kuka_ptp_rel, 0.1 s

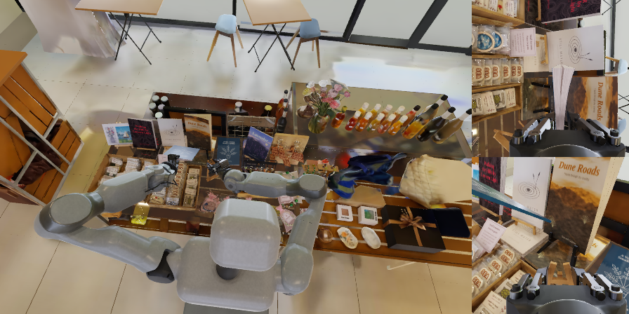R joints 25 70 -78 95 107 -11 37, 590 172 168, 62 52 -59, 64 -77 0, 37. L joints 70 46 -25 -128 132 -22 -2, 506 308 320, 74 0 -67, 67 0 74, 19. Camera -127 -16 1395, 53 3 -85, 10 -99 3

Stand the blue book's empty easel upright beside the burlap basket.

R: PTP_REL {A1 -0.39, A2 0.20, A3 -0.61, A4 0.06, A5 -1.02, A6 0.40, A7 -0.79}
R: GRIP(0.0)
L: GRIP(0.0)
